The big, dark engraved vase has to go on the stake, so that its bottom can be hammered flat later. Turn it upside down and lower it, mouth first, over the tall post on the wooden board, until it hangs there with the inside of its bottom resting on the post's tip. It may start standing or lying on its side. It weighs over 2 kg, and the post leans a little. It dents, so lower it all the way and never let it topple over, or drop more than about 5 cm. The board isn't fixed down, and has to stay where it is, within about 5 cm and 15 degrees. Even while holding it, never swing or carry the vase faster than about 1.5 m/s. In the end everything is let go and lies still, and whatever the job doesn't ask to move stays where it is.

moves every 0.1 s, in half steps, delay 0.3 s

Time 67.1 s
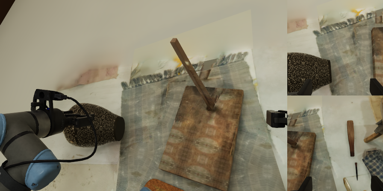C553 R533630300510588546597501477088 L380640332507586551595509471087

L477512504503504503500
L476516504503504503500
L471516504502504504500
L470518502502504504500
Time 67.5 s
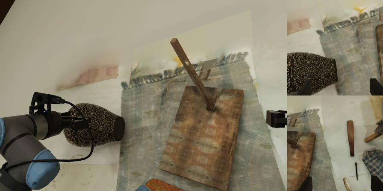C553 R533630300510588546597501477088 L375642332506585552595512470087

L470516502502504505500
L471516504504504505500
L471516504503504503500
L476514504
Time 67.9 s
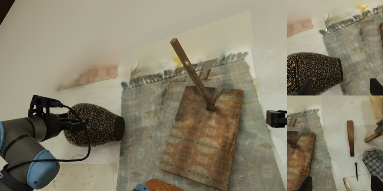C553 R533630300510588546597501477088 L370645333505585553593515467087

L475514503502504504500
L475514503502504505500
L470518502502504505500
L471516504503504503500
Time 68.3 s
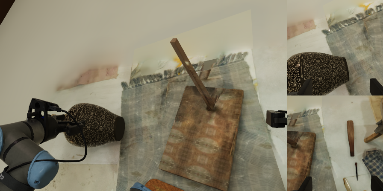C553 R533630300510588546597501477088 L365647333505584554592517465087

L471518504503504503500
L471516504504504505500
L471518504502504505500
L476514504
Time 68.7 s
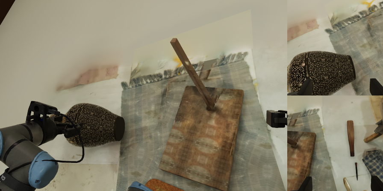C553 R533630300510588546597501477088 L360650334504583556591521463087

L477514504502504504500
L475514503503504503500
L470516502504504505500
L470518502503504503500
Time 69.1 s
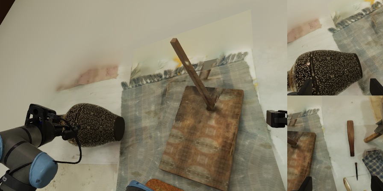C553 R533630300510588546597501477088 L355653334503582557589524462087

L471518504502504505500
L471518504502504505500
L471516504504504505500
L477514502
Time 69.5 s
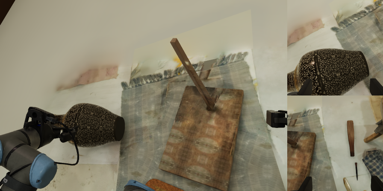C553 R533630300510588546597501477088 L350656335502581558587527460087

L477514504503504503500
L476514504502504504500
L471516504502506505500
L471516504502506505500
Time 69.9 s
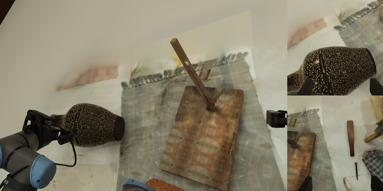C553 R533630300510588546597501477088 L346658335501580560586530458087

L471518504504506505500
L471518504504504505500
L470518502504504505500
L477514502502504504500
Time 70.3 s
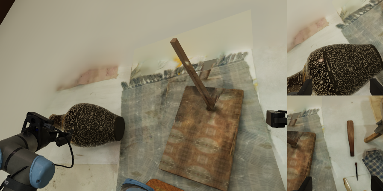C553 R533630300510588546597501477088 L340661336500579561583534456087

L477514504503504503500
L476514504504504505500
L469516505505504506500
L471516504502506505500
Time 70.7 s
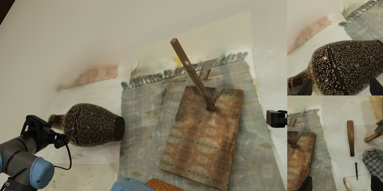C553 R533630300510588546597501477088 L336664336500578563581536455087

L471516504504506505500
L471516504504506505500
L471516504504504505500
L477514504502504504500
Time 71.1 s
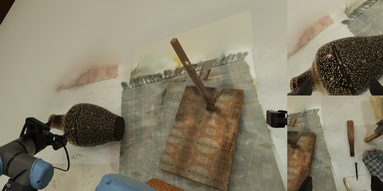C553 R533630300510588546597501477088 L331667337499576565578541453087

L477514504504504505500
L476514504504506505500
L471518504505506506500
L471518504502506505500
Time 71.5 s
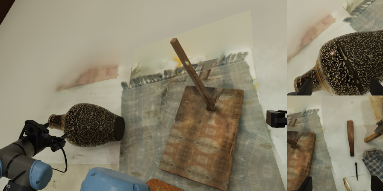C553 R533630300510588546597501477088 L326669338499575566576544452087

L471516504505504506500
L471516504504504505500
L471516504505506506500
L477514504502506505500
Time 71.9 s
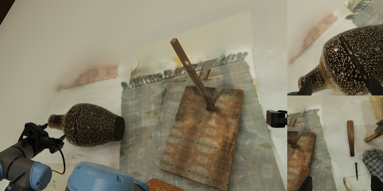C553 R533630300510588546597501477088 L321672339499573568572548450087

L476512504504506505500
L476514504504504505500
L469516505505506506500
L472516506505506506500
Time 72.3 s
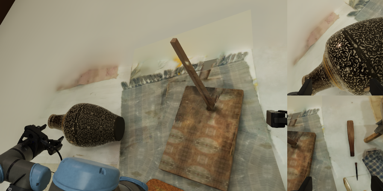C553 R533630300510588546597501477088 L316675339498571570569552449087

L472518506505506506500
L472516506505506506500
L471516504505506506500
L477514504504506505500
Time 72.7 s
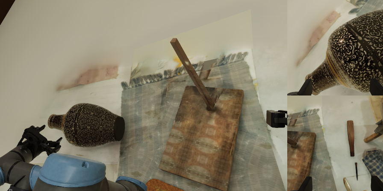C553 R533630300510588546597501477088 L311678340498569572565556448087

L476512504505504506500
L475512507505506506500
L470516507506506508500
L472518506506508508500
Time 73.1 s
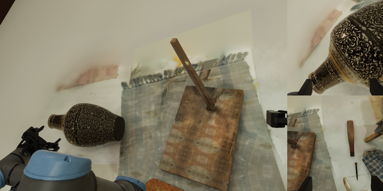C553 R533630300510588546597501477088 L307680341498567574561559448087

L472516506506506508500
L474518505505508506500
L472516506505506506500
L477512504505506506500
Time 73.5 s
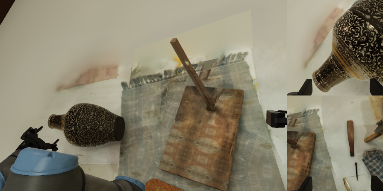C553 R533630300510588546597501477088 L302683342498564577556564448087

L478512505505506506500
L476512506506506508500
L471516509506508508500
L473516508507508510500
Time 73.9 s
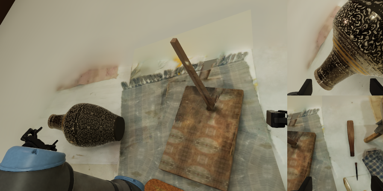C553 R533630300510588546597501477088 L298686343498562579551568447087

L473518508506508508500
L472518506509508509500
L478512505505506506500
L478512505506506508500
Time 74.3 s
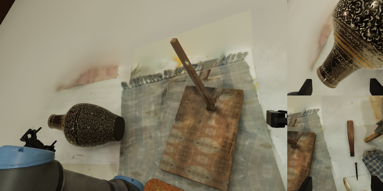C553 R533630300510588546597501477088 L293689344499558581544573448087

L479512507506508508500
L474518510509510511500
L474518510509510511500
L474518510509510511500
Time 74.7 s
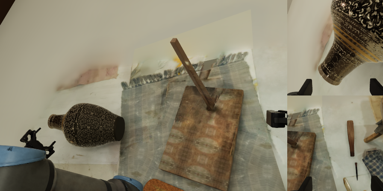C553 R533630300510588546597501477088 L289691345500556583539577449087

L483512506505506506500
L484512507506508508500
L483514510507508510500
L477518512510512513500
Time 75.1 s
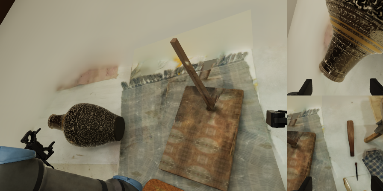C553 R533630300510588546597501477088 L285695347501551586530582451087

L479516512510510513500
L484512507509508509500
L489512509509508509500
L489512509509508509500
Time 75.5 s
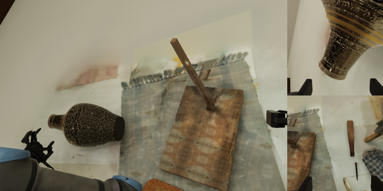C553 R533630300510588546597501477088 L282697348503547588522586453087

L490512511508510512500
L489510509507508510500
L491510509507508510500
L493510508507506506500
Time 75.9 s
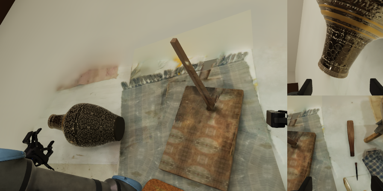C553 R533630300510588546597501477088 L279700350505542590513590457087

L495508509506508508500
L497506508506506508500
L499506507506506508500
L499506507507506506500
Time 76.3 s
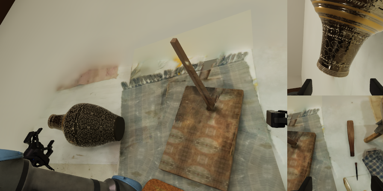C553 R533630300510588546597501477088 L278701351507539592507591460087

L499506507505506506500
L499506507505506506500
L499504507504504505500
L498504505504504505500
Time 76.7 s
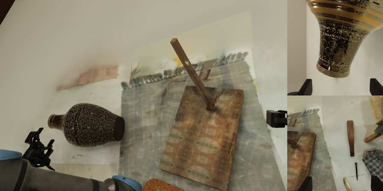C553 R533630300510588546597501477088 L278702353509536593501593463087

L498504505503504503500
L500504504
L500504504503504503500
L502504504504504505500
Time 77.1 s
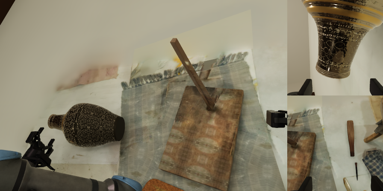C553 R533630300510588546597501477088 L277703354510534593497594466087

L502502505504504505500
L502502505503504503500
L501502506503504503500
L501504506504504505500
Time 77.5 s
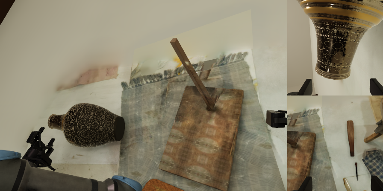C553 R533630300510588546597501477088 L278704354511533594494595468087

L501504506502502505500
L502504505502502505500
hold
hold
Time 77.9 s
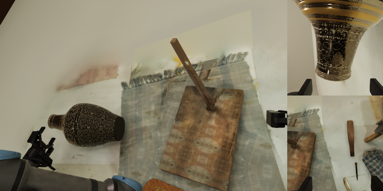C553 R533630300510588546597501477088 L278704355513531594490595470087

hold
hold
L505500511
L510500522
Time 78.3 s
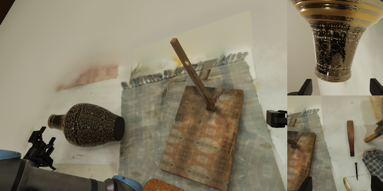C553 R533630300510588546597501477088 L278704356513530594489595471087

L509502520
L507504521
L508504523
L511506530499500498500
L509506525
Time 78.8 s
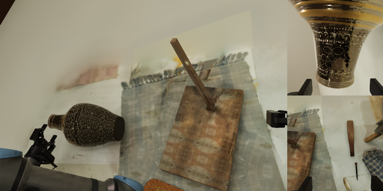C553 R533630300510588546597501477088 L279705359513530594489595471087

L508506523
L507506521
L508506523
L507506521
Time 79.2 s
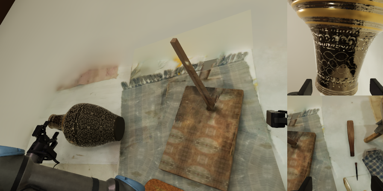C553 R533630300510588546597501477088 L281705363513530594490595471087

L506504519502502499500
L503504512
L502502510
L505504511
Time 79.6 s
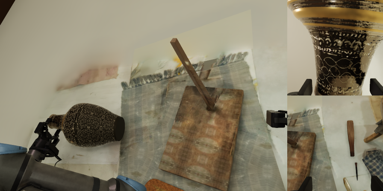C553 R533630300510588546597501477088 L283706367513530594490595471087

L506504513
L503506512
L502504510
L502504510
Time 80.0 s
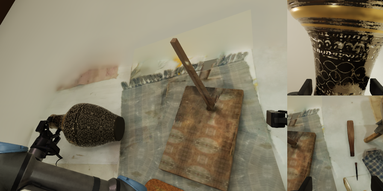C553 R533630300510588546597501477088 L284707370514529595490595472087

L504504509499498498500
L501504508
L502502504
L502502504
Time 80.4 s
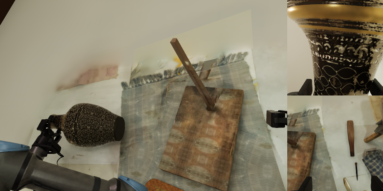C553 R533630300510588546597501477088 L284707371514529595490595472087

L502502504
L502504505
L502502505
L502504505
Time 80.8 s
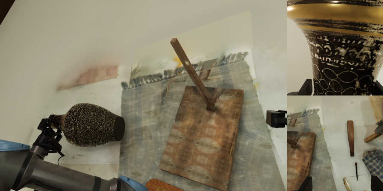C553 R533630300510588546597501477088 L285708372514529595491595472087

L502502504
L502502504
L502502504
L502504505
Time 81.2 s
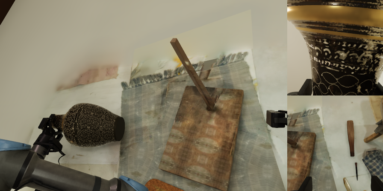C553 R533630300510588546597501477088 L285708373514529595491595472087

L502502504
L502502504
L502502504
L502502504
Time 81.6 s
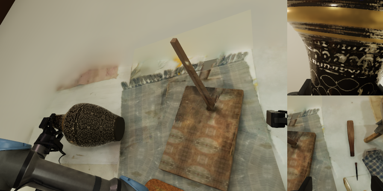C553 R533630300510588546597501477088 L286708374514529595491595472087

hold
hold
hold
hold
